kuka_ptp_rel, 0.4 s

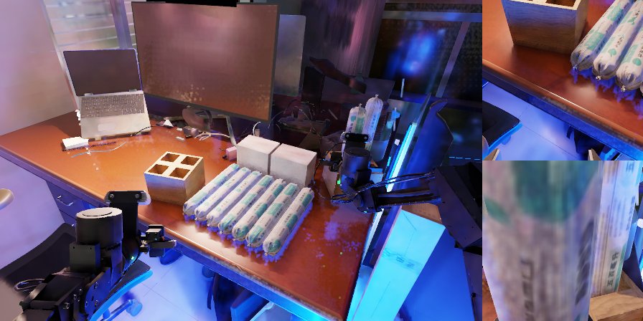R joints 15 124 81 39 31 2, 612 -234 152, 96 -27 -9, -27 -96 0, 38. L joints -3 38 27 -14 -3 -1, 288 295 158, 89 0 -45, 0 -100 0, 52. Camera -127 79 588, 85 2 -53, 2 -100 -1

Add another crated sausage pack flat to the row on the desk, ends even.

R: PTP_REL {A1 -0.05, A2 -3.21, A3 4.35, A4 -8.54, A5 -0.25, A6 -0.33}
R: GRIP(0.0)
L: GRIP(51.6)
